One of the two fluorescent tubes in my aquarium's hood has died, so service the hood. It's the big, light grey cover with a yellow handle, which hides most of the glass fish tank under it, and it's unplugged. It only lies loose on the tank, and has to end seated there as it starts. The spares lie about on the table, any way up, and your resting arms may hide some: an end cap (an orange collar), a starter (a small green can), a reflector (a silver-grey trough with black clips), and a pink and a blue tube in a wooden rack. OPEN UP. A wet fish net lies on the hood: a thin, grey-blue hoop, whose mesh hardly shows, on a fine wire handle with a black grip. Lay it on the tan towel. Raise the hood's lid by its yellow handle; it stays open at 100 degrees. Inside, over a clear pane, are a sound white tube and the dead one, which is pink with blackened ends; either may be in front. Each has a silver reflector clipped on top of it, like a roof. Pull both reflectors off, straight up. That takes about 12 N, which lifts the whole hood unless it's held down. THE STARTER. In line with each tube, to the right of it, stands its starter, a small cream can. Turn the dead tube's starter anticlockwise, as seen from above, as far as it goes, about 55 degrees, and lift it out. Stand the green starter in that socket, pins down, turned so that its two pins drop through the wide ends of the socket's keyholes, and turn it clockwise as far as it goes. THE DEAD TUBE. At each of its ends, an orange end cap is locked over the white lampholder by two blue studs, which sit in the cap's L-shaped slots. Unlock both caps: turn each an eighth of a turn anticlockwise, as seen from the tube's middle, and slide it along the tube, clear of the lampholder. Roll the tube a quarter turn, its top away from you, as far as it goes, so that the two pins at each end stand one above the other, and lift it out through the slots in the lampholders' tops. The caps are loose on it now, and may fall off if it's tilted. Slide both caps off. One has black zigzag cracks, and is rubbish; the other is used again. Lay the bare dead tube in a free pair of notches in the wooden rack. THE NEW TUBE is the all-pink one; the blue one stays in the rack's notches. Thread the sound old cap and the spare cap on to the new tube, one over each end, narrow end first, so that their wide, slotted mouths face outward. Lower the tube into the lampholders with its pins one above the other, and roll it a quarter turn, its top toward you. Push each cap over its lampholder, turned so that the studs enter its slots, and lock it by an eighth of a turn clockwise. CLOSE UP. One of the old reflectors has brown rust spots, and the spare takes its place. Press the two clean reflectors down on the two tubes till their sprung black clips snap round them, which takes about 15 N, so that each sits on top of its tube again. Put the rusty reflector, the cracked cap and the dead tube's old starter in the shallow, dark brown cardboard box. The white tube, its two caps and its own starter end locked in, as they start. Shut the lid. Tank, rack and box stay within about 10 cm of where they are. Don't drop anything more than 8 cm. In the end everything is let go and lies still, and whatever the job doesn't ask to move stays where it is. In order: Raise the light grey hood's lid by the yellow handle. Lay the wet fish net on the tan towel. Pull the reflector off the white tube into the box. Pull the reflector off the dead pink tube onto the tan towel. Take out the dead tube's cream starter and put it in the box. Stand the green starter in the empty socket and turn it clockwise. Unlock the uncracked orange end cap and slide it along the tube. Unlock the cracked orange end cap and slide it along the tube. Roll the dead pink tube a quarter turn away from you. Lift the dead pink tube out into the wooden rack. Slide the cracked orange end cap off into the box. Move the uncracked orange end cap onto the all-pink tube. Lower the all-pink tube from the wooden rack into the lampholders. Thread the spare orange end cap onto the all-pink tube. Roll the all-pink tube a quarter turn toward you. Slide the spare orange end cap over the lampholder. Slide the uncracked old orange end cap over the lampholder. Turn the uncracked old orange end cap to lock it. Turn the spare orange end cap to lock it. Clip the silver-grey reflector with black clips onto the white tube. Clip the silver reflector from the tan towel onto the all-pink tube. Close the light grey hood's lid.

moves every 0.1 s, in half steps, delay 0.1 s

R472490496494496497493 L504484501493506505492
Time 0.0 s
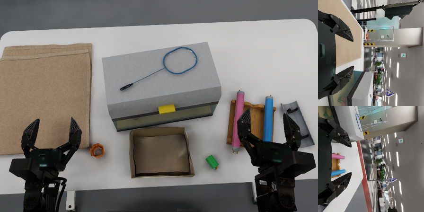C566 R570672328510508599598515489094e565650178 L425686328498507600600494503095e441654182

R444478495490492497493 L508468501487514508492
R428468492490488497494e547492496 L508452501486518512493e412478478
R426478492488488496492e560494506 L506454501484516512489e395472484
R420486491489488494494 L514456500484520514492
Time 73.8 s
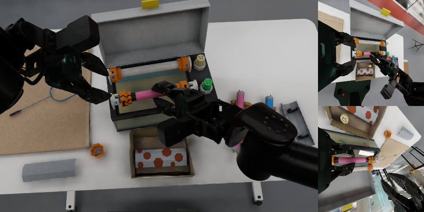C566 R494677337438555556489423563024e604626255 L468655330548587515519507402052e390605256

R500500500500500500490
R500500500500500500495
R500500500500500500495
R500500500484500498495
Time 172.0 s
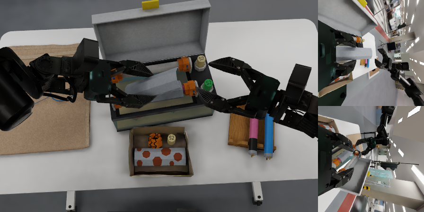C566 R522643335417517553553495585066e627603238 L497656332585552514511509401052e392609255

R514480548491534495500e502496498 L497490556493496525490
R516480549491534495500e497502504 L497492552493496525490
R514480548488536496500 L497498552491494525490
R512480546488536496500 L498504548490494527490
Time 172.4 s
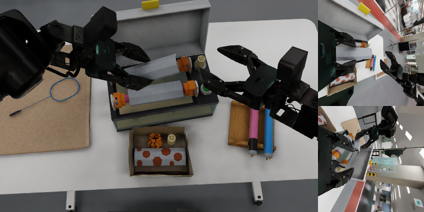C566 R526641346435526572574500567066e627602240 L494656343573568513514504401052e400604265

R510478548491534495500 L498510544490496527490
R511476550491534495500 L499520538490496527490
R511476550490534497500 L499530534490496527490
R510478544492530497500 L502538531493498521490
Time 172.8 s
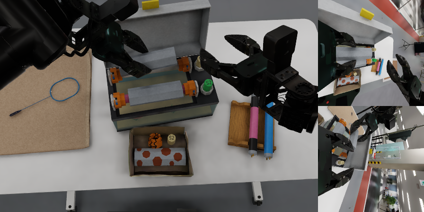C566 R530638356457535583589502546066e623604246 L493661351557582509517499401052e411599275

R509482536494524497500 L502536527496498514490
R510486530496518497500 L501534522494498511490
R509488525496514497500 L502528516497498510490
R509490523496514497500 L505512509
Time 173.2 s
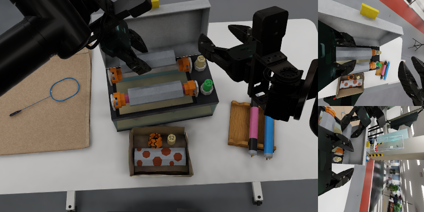C566 R532637361469539587595502532066e619606253 L492667356549587508519498402052e419598279

R507490521496514497500 L504504503
R506492519496512497500
R506492517498510498500
R508492517498510498500
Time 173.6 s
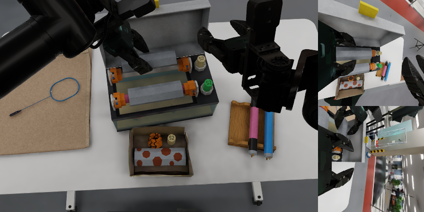C566 R533636365478542588597501524066e616607257 L493668356549587508519498402052e421598280

R506494517498510498500
R506492517498510500500
R503494508
R503494504
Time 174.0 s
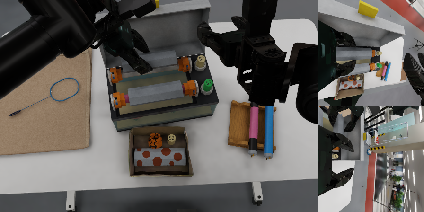C566 R533635367483544588598501518066e613607259 L493668356549587508519498402052e421598280

R502496502
R502496502
R502496502
R502498502
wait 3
L500518498
L502534498498500498490
L503532494
